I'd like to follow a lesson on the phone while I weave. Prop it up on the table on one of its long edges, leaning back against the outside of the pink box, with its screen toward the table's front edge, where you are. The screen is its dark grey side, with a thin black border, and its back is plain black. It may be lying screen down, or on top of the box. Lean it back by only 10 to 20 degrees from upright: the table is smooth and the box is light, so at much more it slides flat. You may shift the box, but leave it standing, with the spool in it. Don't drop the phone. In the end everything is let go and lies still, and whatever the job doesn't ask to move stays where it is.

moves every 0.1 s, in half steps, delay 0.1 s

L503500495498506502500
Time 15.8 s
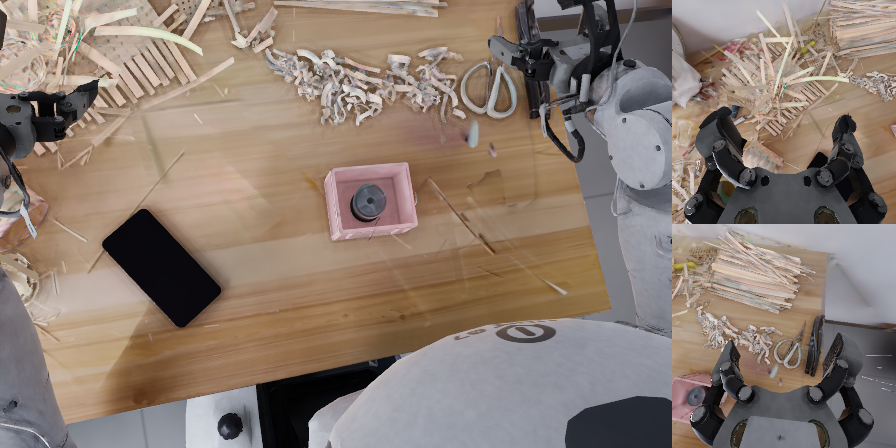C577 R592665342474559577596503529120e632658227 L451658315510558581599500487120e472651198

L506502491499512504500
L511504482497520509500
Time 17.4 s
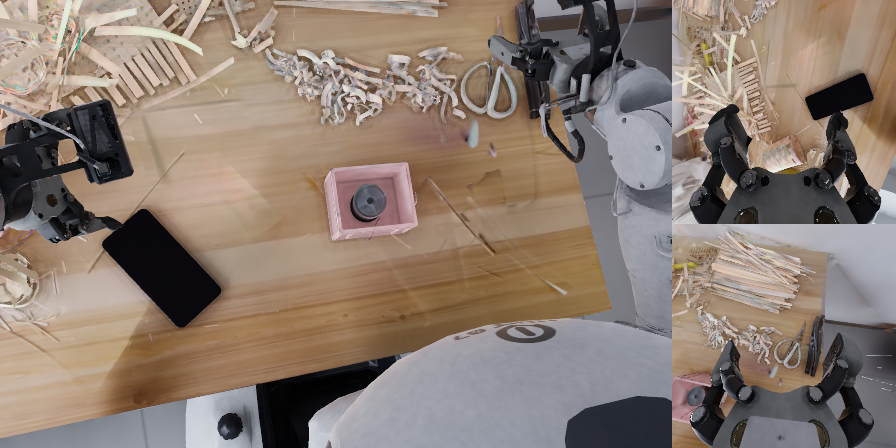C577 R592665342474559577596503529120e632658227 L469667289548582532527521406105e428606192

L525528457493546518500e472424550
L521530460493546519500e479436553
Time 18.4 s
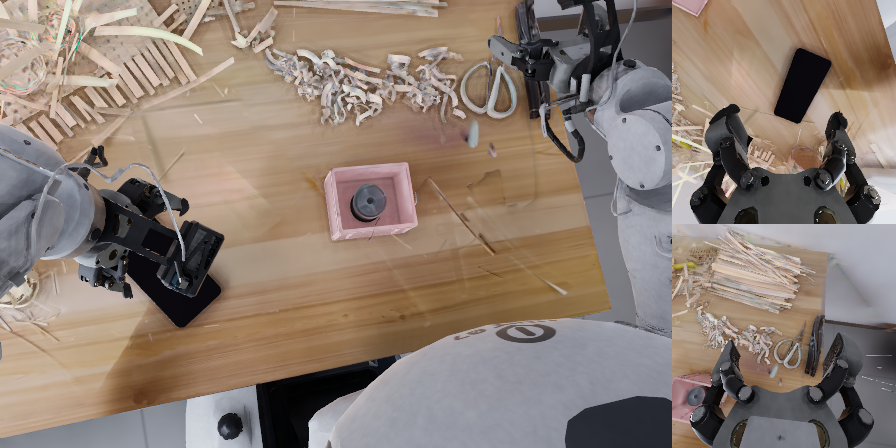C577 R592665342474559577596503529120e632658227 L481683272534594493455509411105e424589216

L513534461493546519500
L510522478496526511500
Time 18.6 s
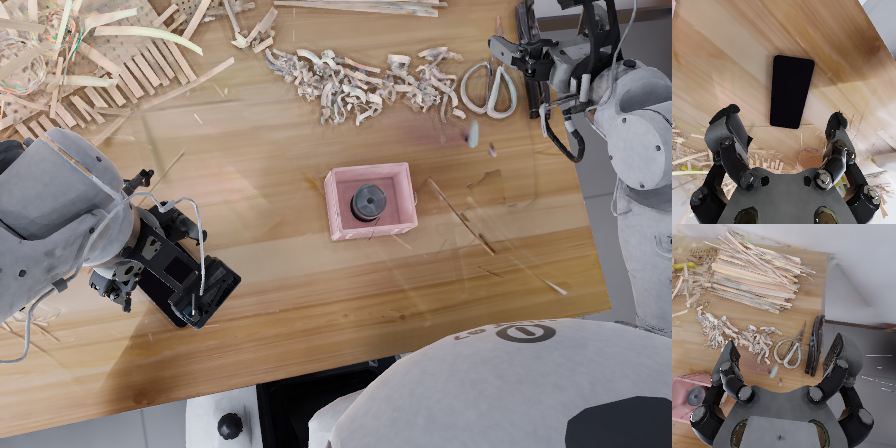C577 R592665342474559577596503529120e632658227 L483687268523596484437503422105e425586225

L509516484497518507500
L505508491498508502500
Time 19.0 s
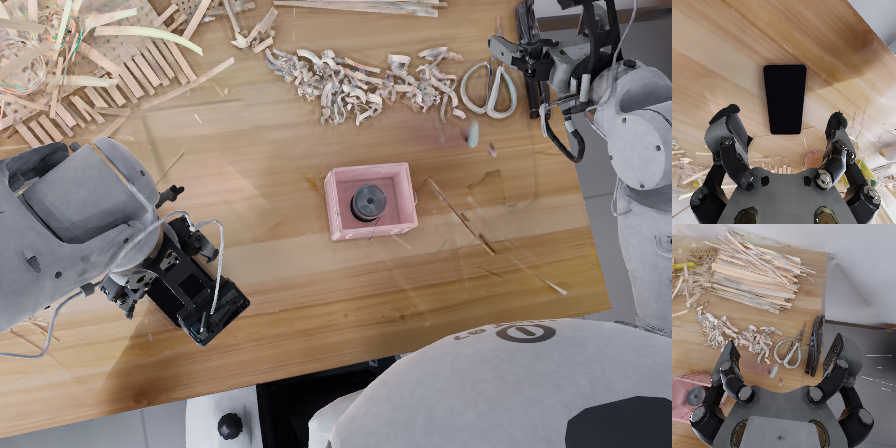C577 R592665342474559577596503529120e632658227 L485690265518596481429499429105e427586230

hold
hold
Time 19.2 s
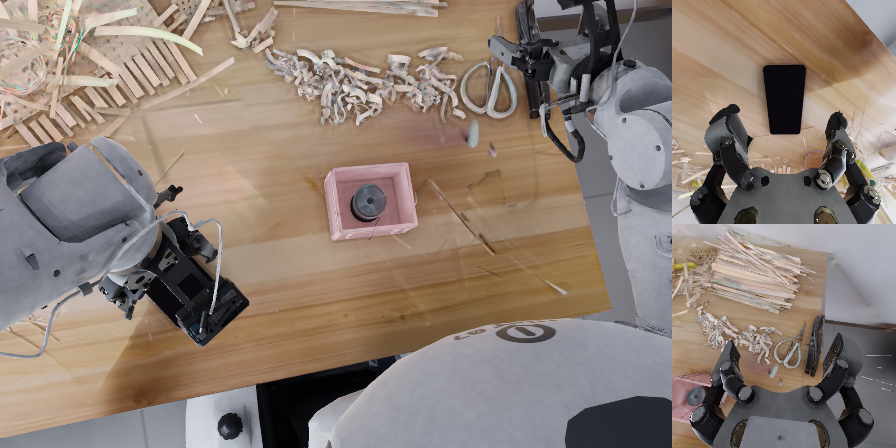C577 R592665342474559577596503529120e632658227 L485690265518596481430499429105e427584231

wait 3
L498508502505500503500
L497516507507500507500
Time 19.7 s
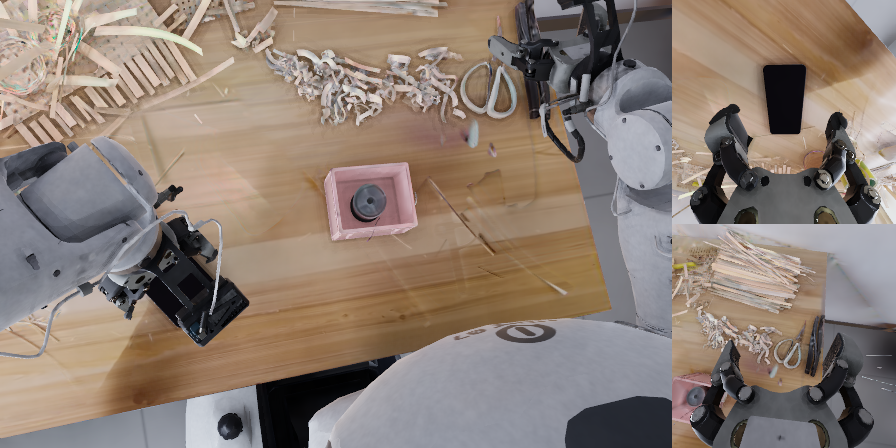C577 R592665342474559577596503529120e632658227 L484690265517597481429499429105e427585231

L495530507510500512500e508500525
L492538514517502517500e514502532
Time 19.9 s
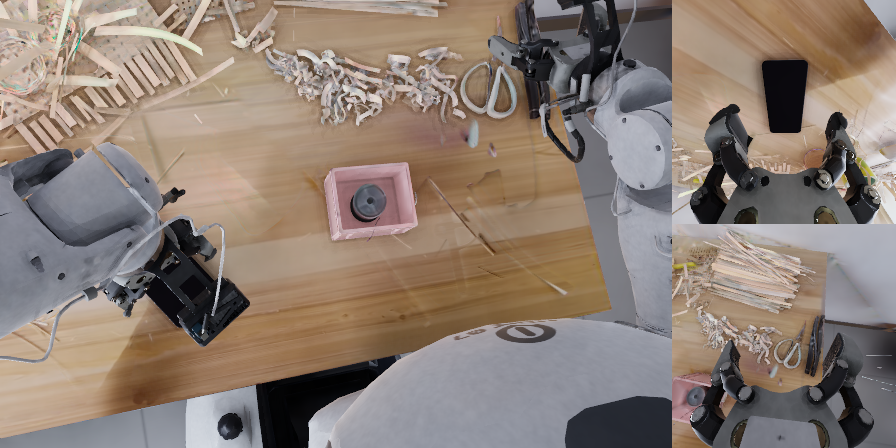C577 R592665342474559577596503529120e632658227 L484693267513598486430499429105e428585233

L490544510515502518500
L493542505512500512500
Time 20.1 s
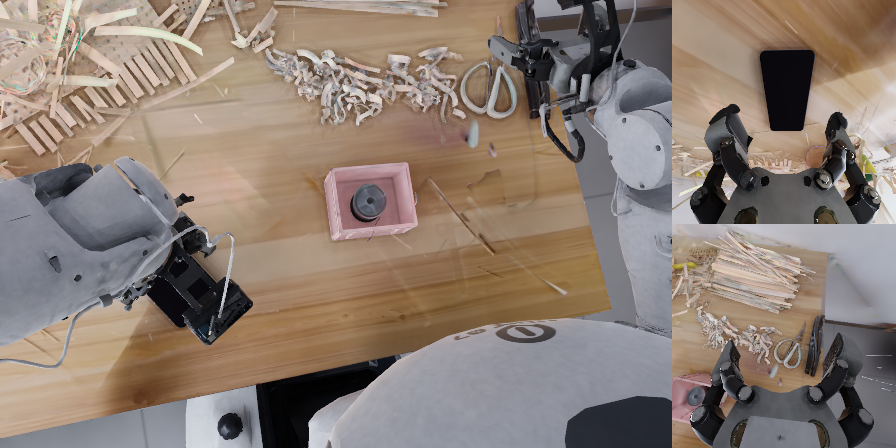C577 R592665342474559577596503529120e632658227 L483697269506600493429499429105e429586236

L494538501508500509500
L496532499503500506500e516498534
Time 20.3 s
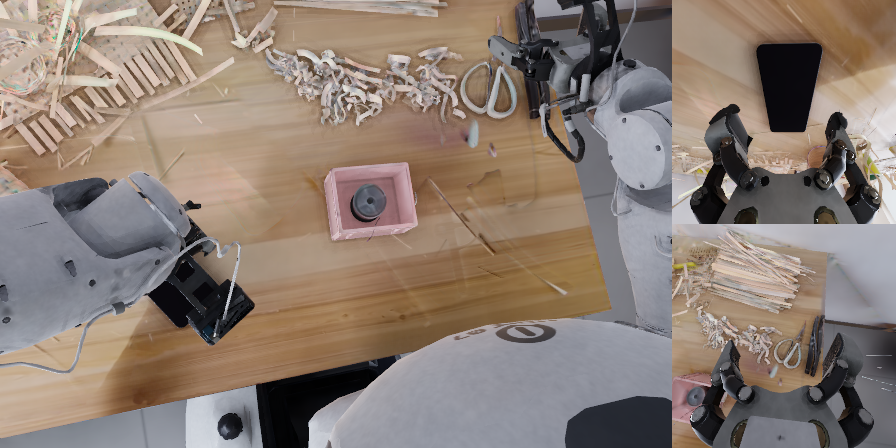C577 R592665342474559577596503529120e632658227 L483700269503600496429500429105e430587237

L498526500503500504500e519492537
L491518504503502506500
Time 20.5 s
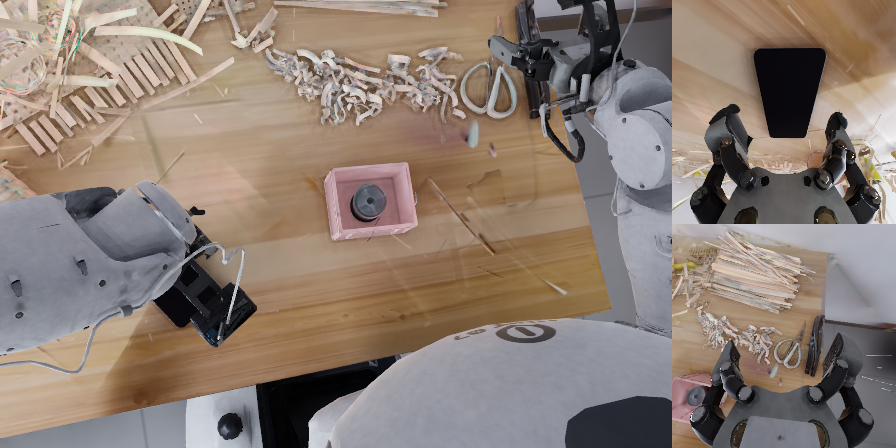C577 R592665342474559577596503529120e632658227 L483703269503600497430500429105e431588240

L494516503
L496516503502500502500
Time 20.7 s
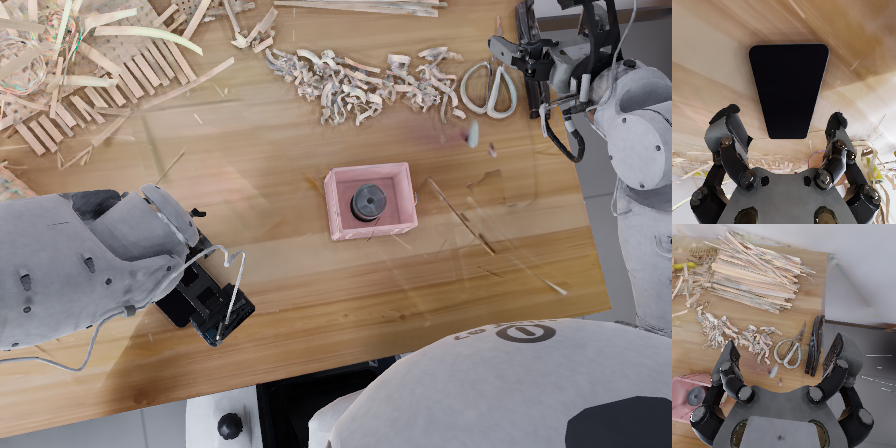C577 R592665342474559577596503529120e632658227 L482705269501600498429499429105e433588242

L498510500e511492518
L498510498e512490522
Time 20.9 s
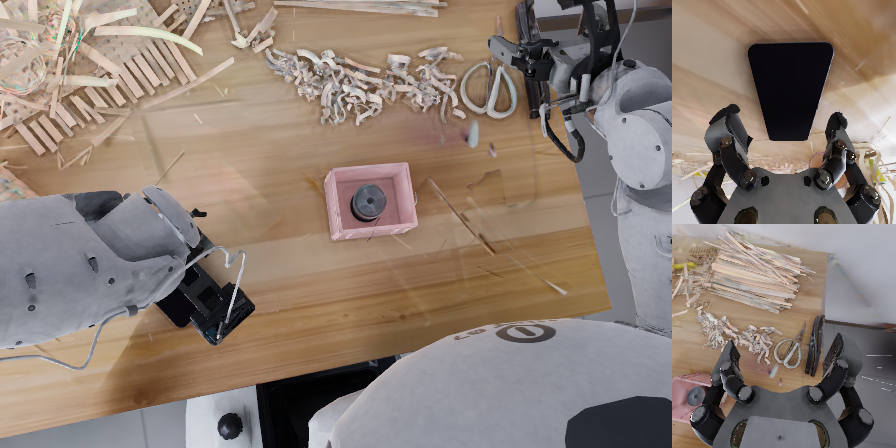C577 R592665342474559577596503529120e632658227 L483706269501600499429500429105e433588243

L494510503
L494512501
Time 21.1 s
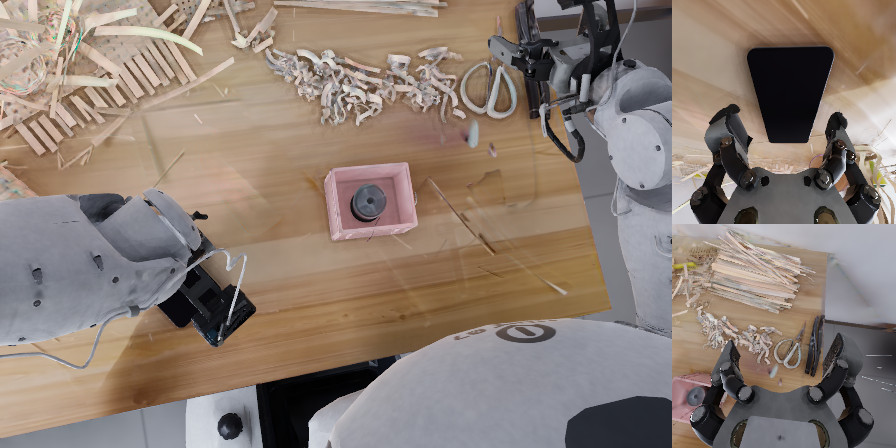C577 R592665342474559577596503529120e632658227 L482707269501600499429500429105e434587245

L498508500498500502460
L500504498498500500460
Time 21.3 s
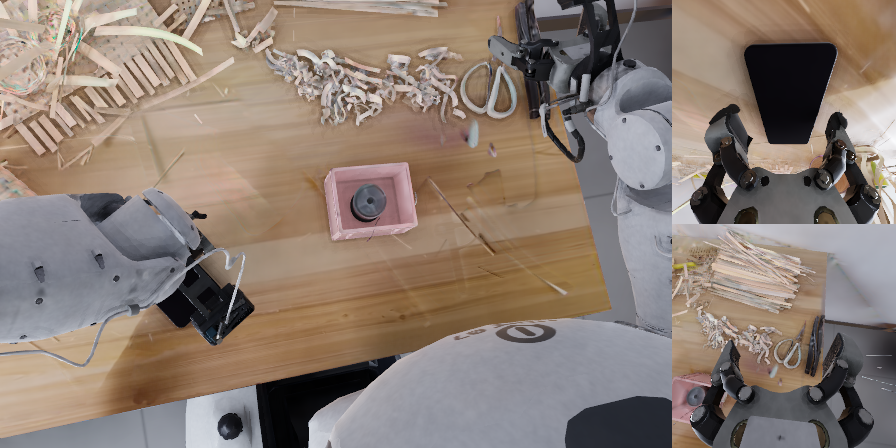C577 R592665342474559577596503529120e632658227 L482708269500600499429499429099e435587246

L500502500500500500460
L498502502502500500460
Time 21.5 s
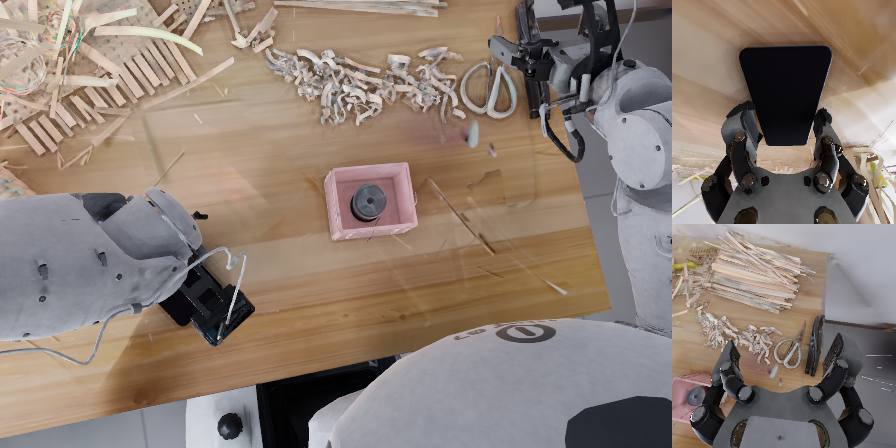C577 R592665342474559577596503529120e632658227 L482708269500600498429499429073e435587246

L498502500500498500460
L498500500500498500460
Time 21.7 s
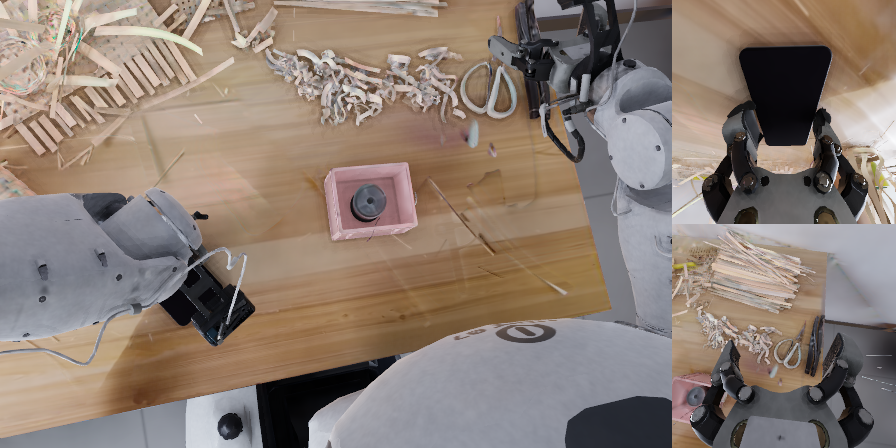C577 R592665342474559577596503529120e632658227 L482708269500600498429499429072e435587246

L498502500500500500460
hold
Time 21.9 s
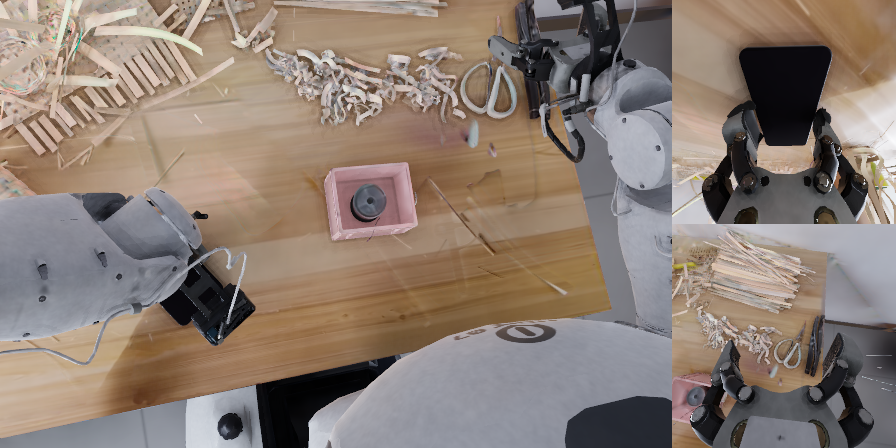C577 R592665342474559577596503529120e632658227 L482708269500600498429499429072e435587246

hold
hold
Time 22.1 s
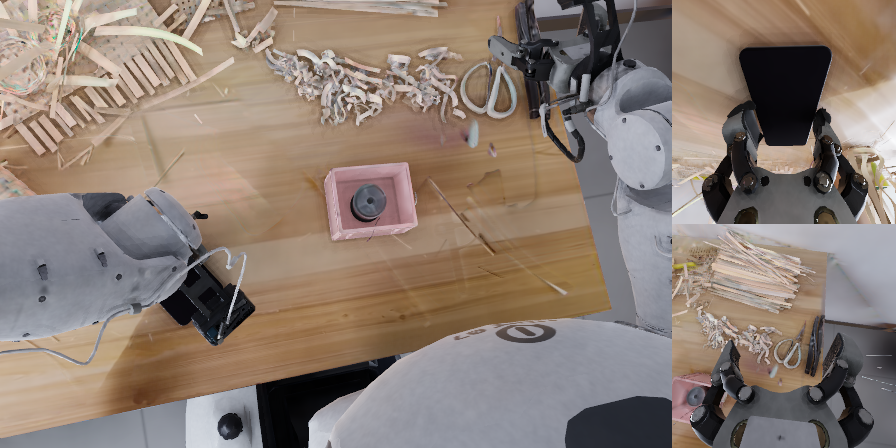C577 R592665342474559577596503529120e632658227 L482708269500600499429499429072e435587246

hold
R495498495504494499488 L498492500
R488494490506490499488 L498482500
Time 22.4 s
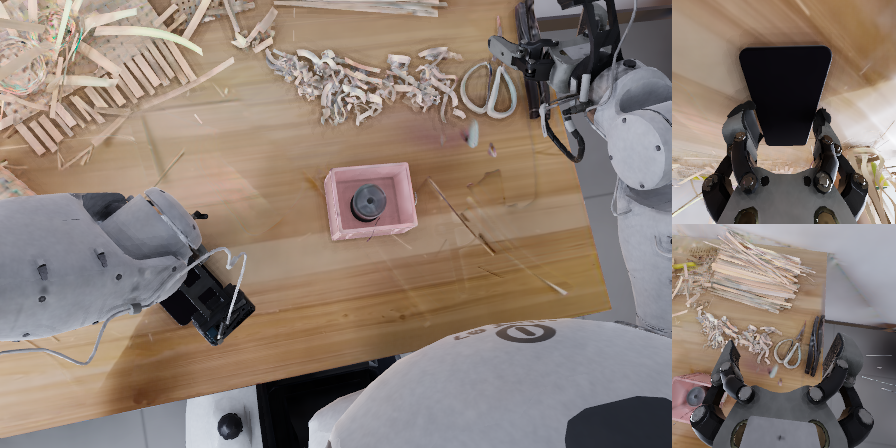C577 R592665342474558577595503530119e632658226 L482708269500600498429499429072e435587246

R482490479509482496480 L502462502500504498490
R473486472515474495486 L507448505499508496490
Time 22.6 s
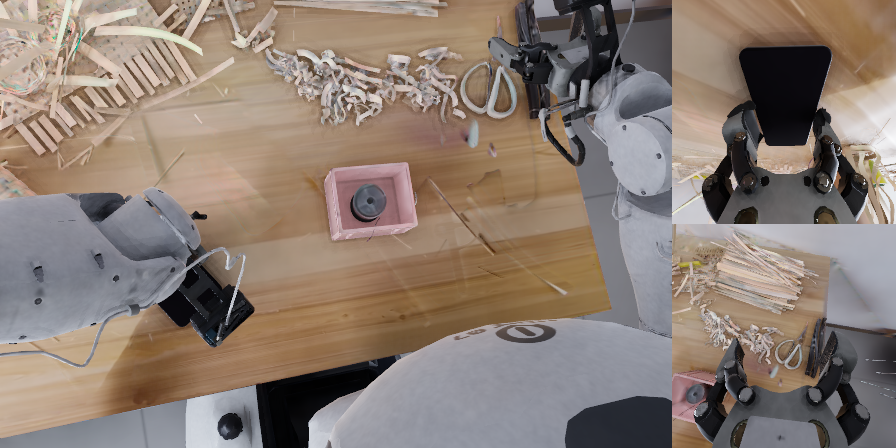C577 R590664341471557577594502535107e633658225 L482706269500600498429499430072e434586245

R467486461519466495480 L516430511498516490490e497440492
R461486454521462492487 L525418514498524486490e501426494
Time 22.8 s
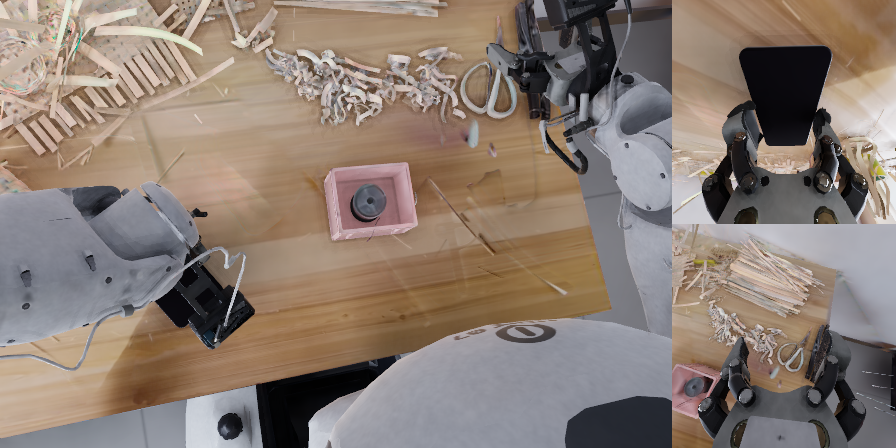C577 R587662338463552577589497545095e637656222 L483700269503600497426500433072e433582244

R461486452521460492480 L528414521497532484490
R459488452521458492486 L534418520495538481490
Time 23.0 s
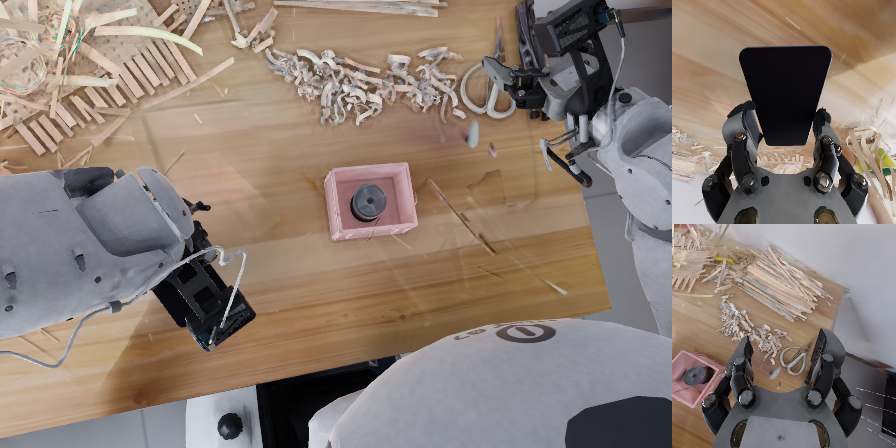C577 R583660333453547575582491557084e641654218 L486692270508599494420503440072e434575243

R459492454523458492480 L536430522494540479490
R459494454523458492487 L537440524496542478490
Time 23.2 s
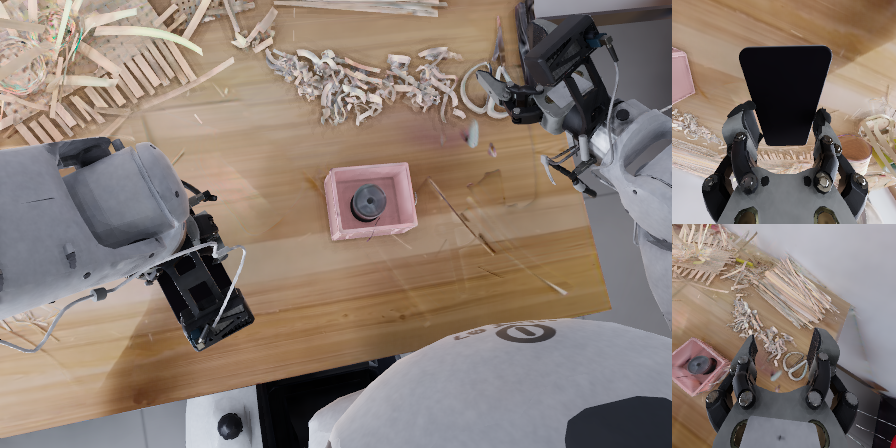C577 R578659328443542571572484568071e646652216 L490685271515598490413509452072e434569243

R459498452521460492482 L534452522497542480490
R459500452521460492488 L534458520495540481490
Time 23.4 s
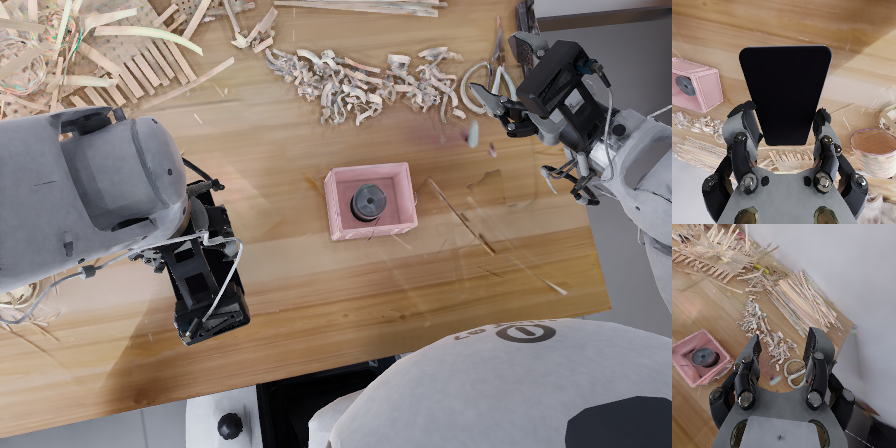C577 R574657324434537565561476576060e650649215 L494679272521597485407515466072e436565244

R457504451523458492486 L536466520492540479490
R459506452523458492492 L537468524494542479490
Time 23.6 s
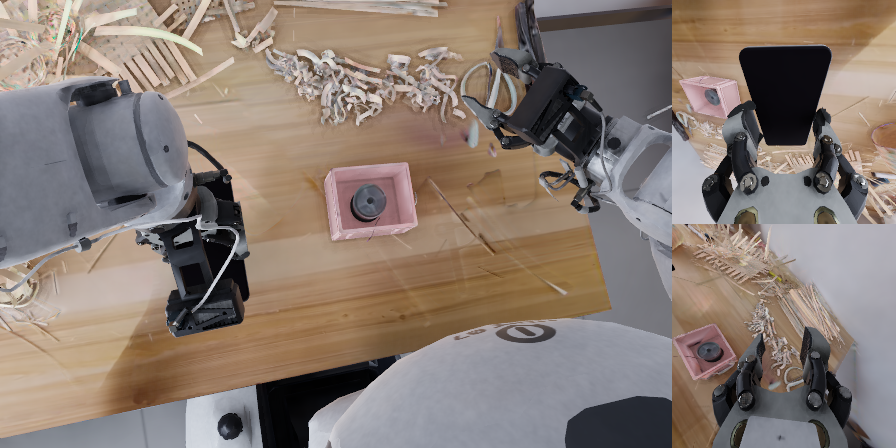C577 R570657319425533558548468581050e654647215 L498676274526594479405522480072e439563247

R457510453521458492495 L536472522494542479490
R457510455523458492500 L538476520494542479490
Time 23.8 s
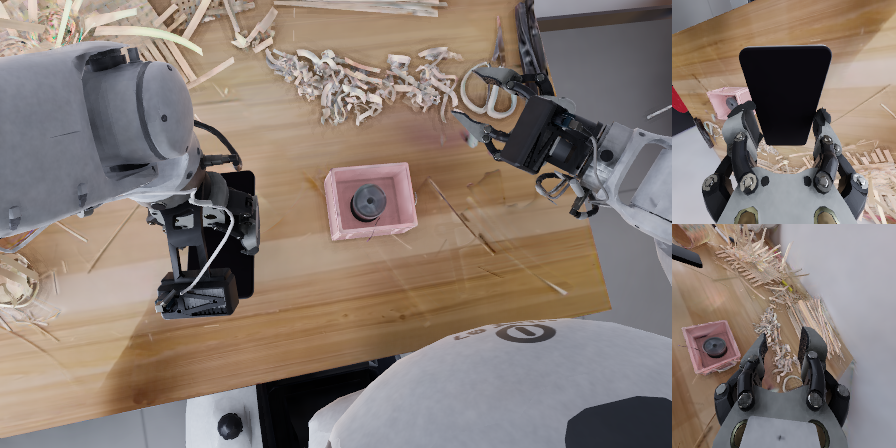C577 R565658313416530546531458585044e658645218 L503672276531590470405532497072e443562252

R457510455523458492500 L538480520494540479490
R457512455523458492500e537472558 L540482519492540479490
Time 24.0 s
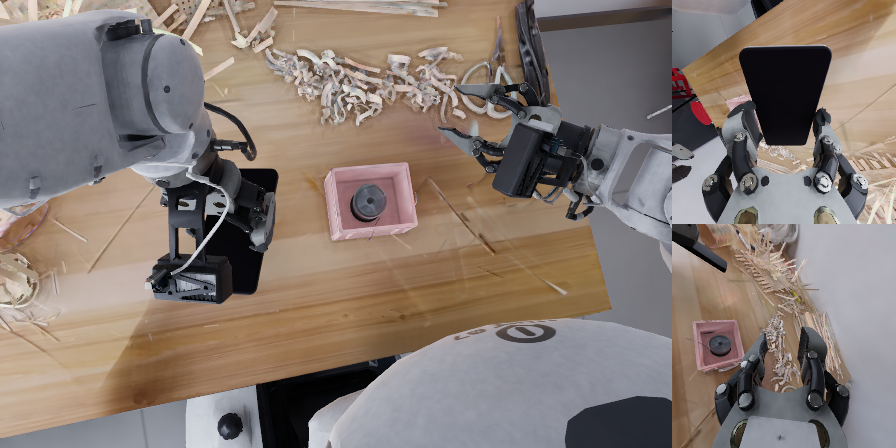C577 R561658310412529538521452585044e660643221 L506670277533588465408537508072e445563255

R455516455523458492500e534472565 L540486517492542479490
R457520453523456492500 L540490519494542479490
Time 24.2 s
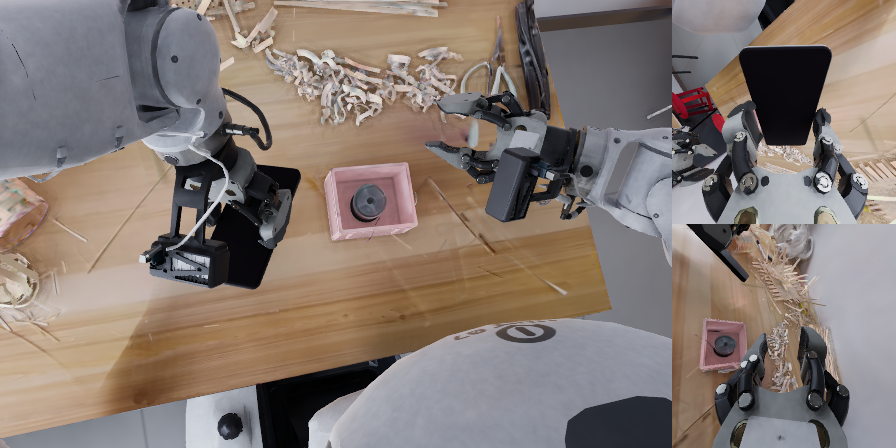C577 R557659305408529527507444583044e663641226 L509668279533584457413545520072e449565259

R457520455523456492500 L535494516495534481490
R458520457523458492500 L531494515495528483490
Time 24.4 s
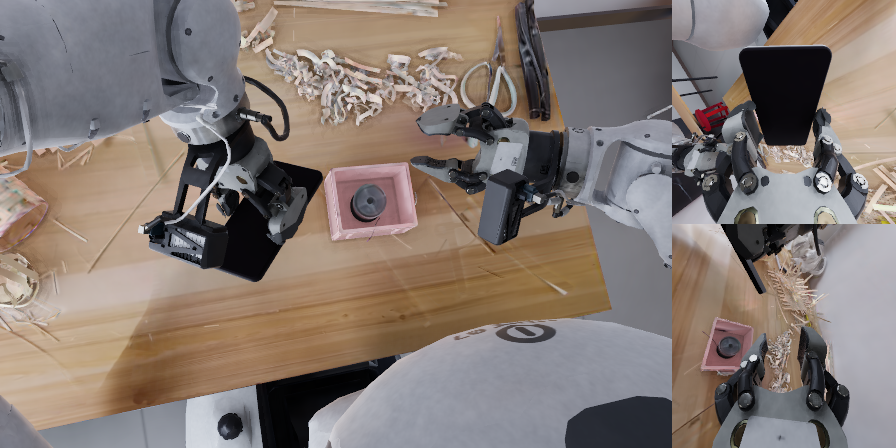C577 R553661300405529515493437578044e665639233 L513668280533580450420552531072e453567263

R463518462521464494500 L522496510496520489490
R468516467517470495500 L518498509497514492490
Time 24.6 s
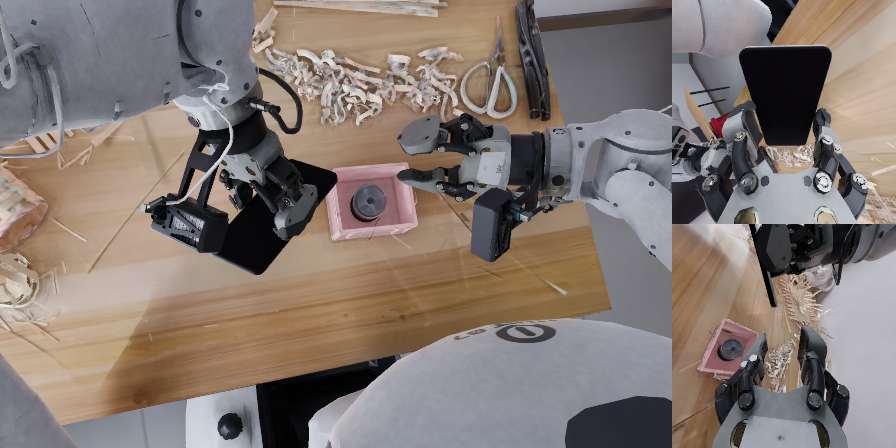C577 R549663296405531503480432570044e664639238 L515667281532578446426557537072e456570266

R478512480511478496500e497492541 L509498505499508496490
R483506485508484499500e498492533 L504498501
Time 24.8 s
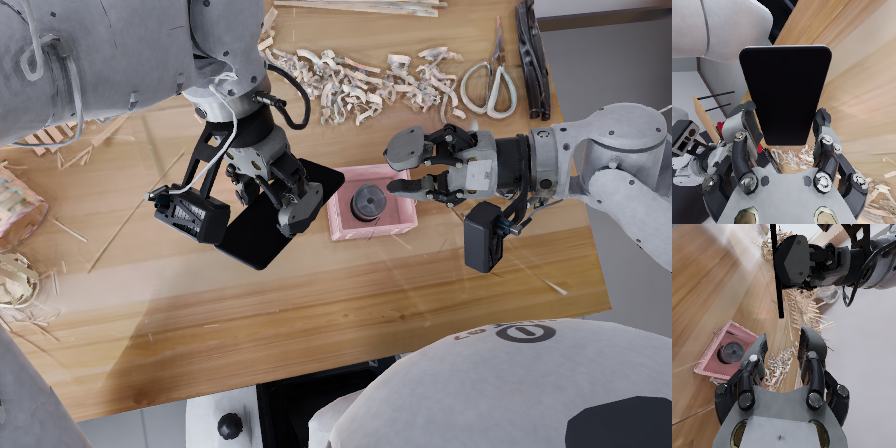C577 R546665293405532496473428564044e663639242 L517667282532577444429558540072e458571267

R493504493506492499500
L502496502
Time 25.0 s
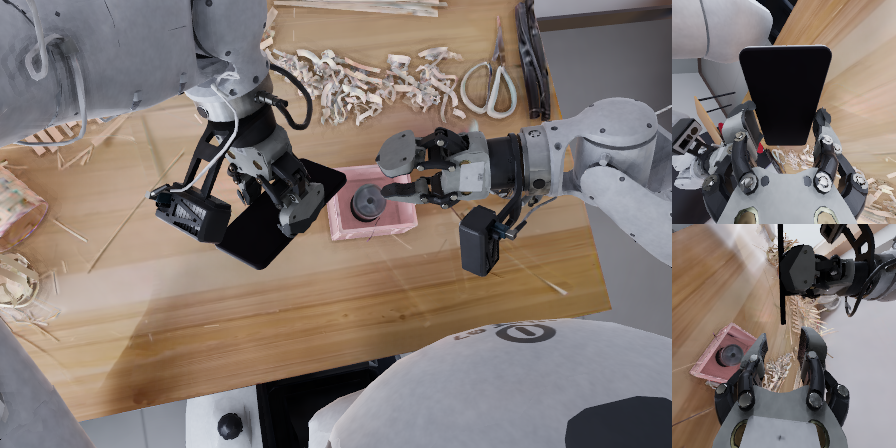C577 R544665292406533492469427561044e663638245 L517667282531576444430559541072e458571267

L502496502
L502496502
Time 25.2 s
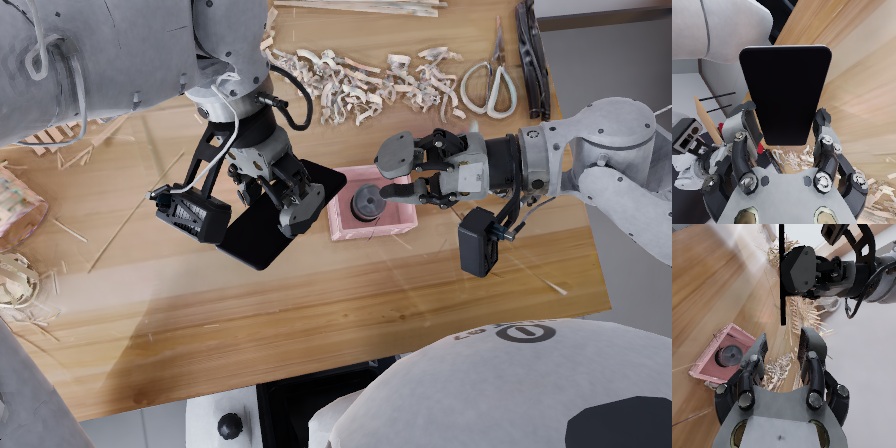C577 R544665292406533492469427560044e663638245 L517667282531577444430559541072e458571267

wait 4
R492506499
R482508499502500502500
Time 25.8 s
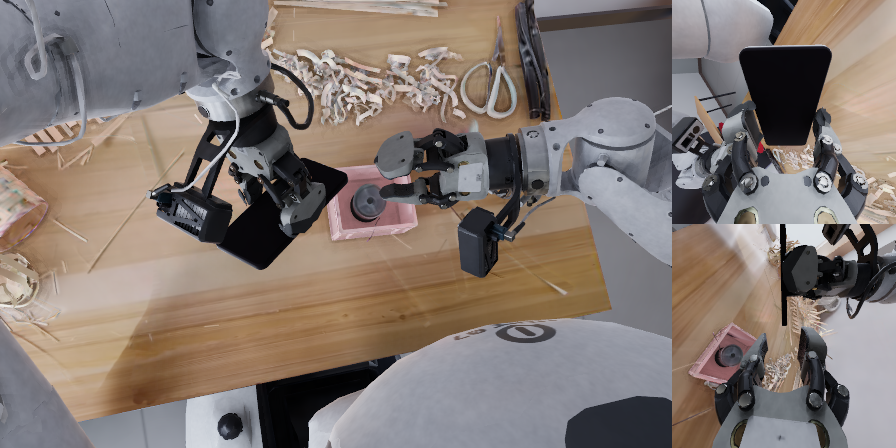C577 R544666292406533492469427560044e663639245 L517667282531577444430559541072e458571267

R465512498503502504491
R459514497503502504491
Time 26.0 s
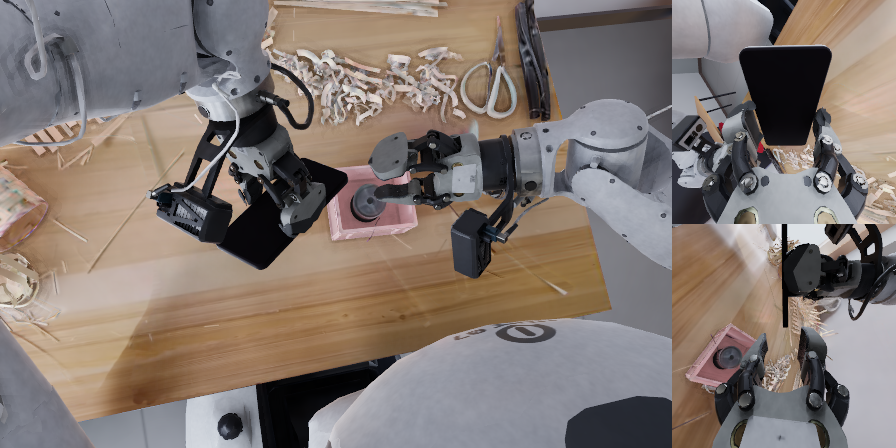C577 R541667292406533493470425559041e661640245 L517667282531577444430559541072e458571267

R466510494500500502494
R473508497
